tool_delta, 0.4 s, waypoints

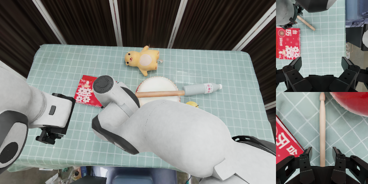R -107 765 201, 1 100 1, 69 0 -72, 45. L -246 510 91, -1 100 0, -13 0 -99, 85. Camera 827, 1 93 37, 100 -1 0

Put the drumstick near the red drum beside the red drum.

R501502520500500500501
